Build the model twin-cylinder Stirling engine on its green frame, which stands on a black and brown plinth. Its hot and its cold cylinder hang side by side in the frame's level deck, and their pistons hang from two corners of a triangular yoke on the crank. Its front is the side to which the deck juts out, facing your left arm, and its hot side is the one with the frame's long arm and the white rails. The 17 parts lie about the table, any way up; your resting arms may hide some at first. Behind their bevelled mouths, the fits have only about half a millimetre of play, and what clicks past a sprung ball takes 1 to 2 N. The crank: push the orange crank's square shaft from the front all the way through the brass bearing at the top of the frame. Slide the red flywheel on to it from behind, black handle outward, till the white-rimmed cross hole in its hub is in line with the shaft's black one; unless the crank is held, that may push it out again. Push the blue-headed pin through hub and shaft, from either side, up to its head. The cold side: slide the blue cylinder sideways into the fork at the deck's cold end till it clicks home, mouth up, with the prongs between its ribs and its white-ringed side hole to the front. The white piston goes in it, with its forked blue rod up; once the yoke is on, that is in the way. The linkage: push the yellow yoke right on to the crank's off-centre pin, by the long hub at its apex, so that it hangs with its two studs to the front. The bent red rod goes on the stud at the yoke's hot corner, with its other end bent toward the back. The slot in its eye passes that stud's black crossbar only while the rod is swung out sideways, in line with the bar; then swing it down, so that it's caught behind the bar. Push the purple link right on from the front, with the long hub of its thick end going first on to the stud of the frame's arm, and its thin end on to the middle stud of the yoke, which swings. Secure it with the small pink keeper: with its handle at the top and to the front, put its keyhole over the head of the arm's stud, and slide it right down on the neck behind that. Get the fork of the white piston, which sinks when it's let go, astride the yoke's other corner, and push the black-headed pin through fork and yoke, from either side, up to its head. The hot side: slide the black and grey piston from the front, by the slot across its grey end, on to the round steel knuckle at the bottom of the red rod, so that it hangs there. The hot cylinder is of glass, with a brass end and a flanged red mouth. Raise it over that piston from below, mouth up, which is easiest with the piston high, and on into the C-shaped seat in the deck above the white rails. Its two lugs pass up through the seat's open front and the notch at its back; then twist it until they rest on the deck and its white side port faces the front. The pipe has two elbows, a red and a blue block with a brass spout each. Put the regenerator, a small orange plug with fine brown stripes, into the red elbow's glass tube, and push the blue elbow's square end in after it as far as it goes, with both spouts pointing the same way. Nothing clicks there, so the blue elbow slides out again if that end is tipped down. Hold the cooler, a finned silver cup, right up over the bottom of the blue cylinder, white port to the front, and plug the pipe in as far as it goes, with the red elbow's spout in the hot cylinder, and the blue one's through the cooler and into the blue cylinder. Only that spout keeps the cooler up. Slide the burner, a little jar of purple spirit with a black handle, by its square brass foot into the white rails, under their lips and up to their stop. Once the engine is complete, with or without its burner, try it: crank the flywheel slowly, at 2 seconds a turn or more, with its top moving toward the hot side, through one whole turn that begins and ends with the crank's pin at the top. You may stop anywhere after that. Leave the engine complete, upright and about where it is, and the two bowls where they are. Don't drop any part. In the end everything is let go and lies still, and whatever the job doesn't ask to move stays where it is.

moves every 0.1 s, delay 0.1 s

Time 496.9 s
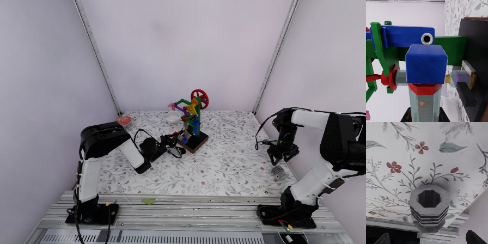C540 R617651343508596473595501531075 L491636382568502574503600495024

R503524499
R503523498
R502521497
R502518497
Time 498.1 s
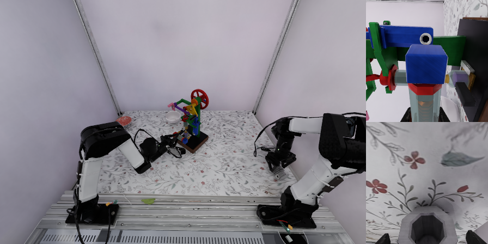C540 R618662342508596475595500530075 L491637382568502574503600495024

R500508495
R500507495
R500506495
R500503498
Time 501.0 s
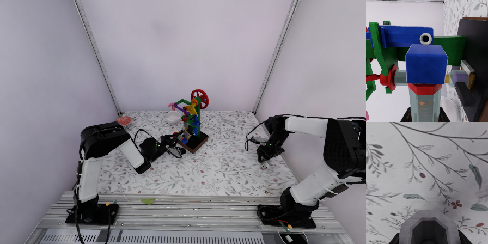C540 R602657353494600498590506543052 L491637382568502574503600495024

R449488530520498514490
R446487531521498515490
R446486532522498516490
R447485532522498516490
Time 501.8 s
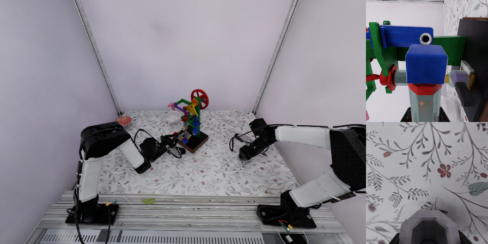C540 R577658361477594524585508552052 L491637382568502574503600495024

R456480526518498515490
R460481523516498514490
R461481521515497514490
R461482519514497513490
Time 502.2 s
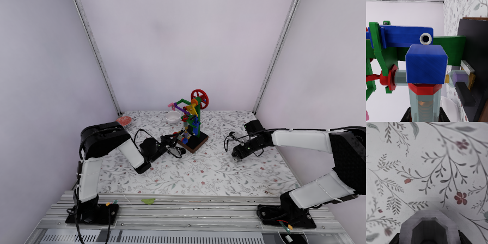C540 R569657365471589534584507554052 L491637382568502574503600495024

R462482518514497513490
R462482517514497513490
R462482516514497513490
R462482516513497513490
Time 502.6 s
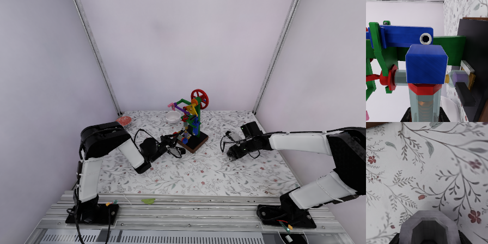C540 R562657366465585540582507557052 L491637382568502574503600495024

R460482516514496513490
R459481517515496514490
R458481517516496514490
R458480517517496514490
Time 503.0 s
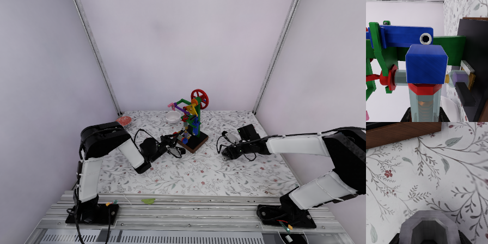C540 R555657367458579546579507560052 L491637382568502574503600495024

R458479517517496514490
R460479516517496514490
R462478516517497514490
R463476515517497514490
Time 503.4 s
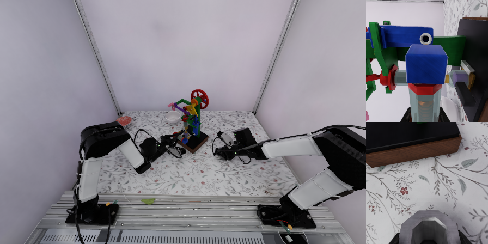C540 R546656369451570552576506564052 L491637382568502574503600495024

R464475514517497514490
R465473514517496514490
R466471513518496515490
R467469513518496515490
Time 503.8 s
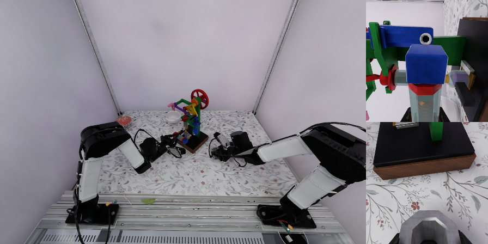C540 R540656370445562556574505567052 L491637382568502574503600495024

R467466513520495517490
R466462513522494518490
R469457514525494520490
R470452513527493521490
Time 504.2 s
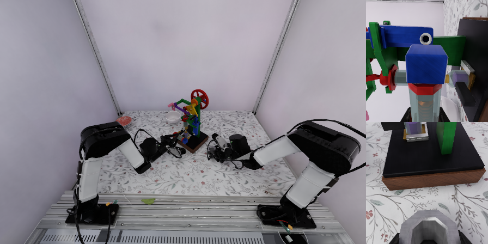C540 R535656371440553560572502570052 L491637382568502574503600495024

R471451515524494518490
R470451516521494516490
R470453515517494514490
R472456513515494512490
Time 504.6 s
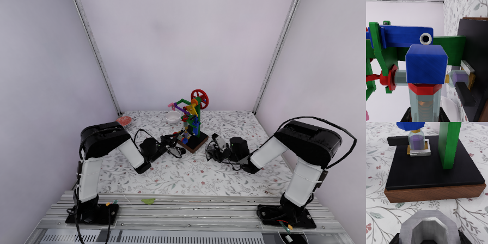C540 R533655373436542564571500571052 L491637382568502574503600495024

R472458514514495511490
R471457515513495511490
R470458516513495511490
R471459517513495511490
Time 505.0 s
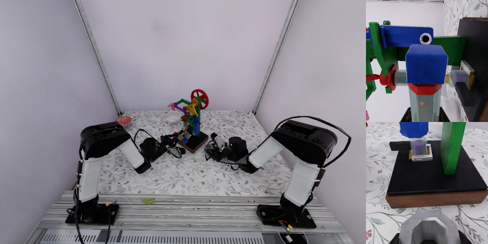C540 R531654374435540564570500571052 L491637382568502574503600495024

R474461514512496510490
R476462512512496510490
R477461510512496510490
R478461511512496510490
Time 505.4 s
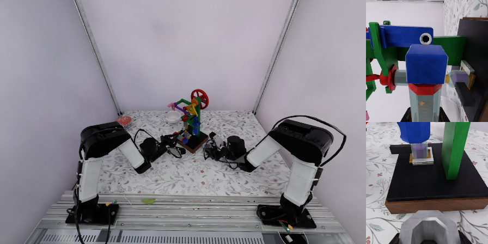C540 R529654375434540564570500571052 L491637382568502574503600495024

R479461511512496510490
R478460511512496510490
R480463510511496510490
R486471506508497508490
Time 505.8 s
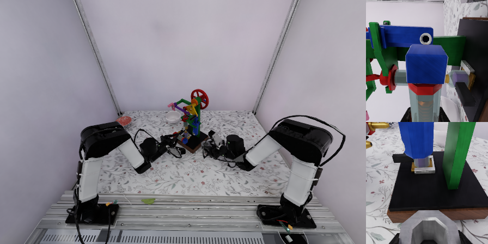C540 R526650377432535565569499572052 L491637382568502574503600495024

R493483502505498505490
R498492500502499503490
R499496500
hold
